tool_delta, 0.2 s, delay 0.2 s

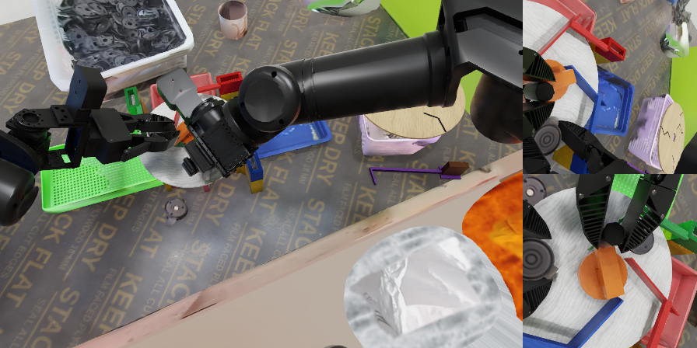R -113 613 333, -28 91 31, 76 1 65, 43. L -176 568 370, 69 57 44, 53 0 -85, 21. Camera 705, 0 90 44, 100 0 0

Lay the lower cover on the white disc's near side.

R501505516500501498457 L500500500500500500479
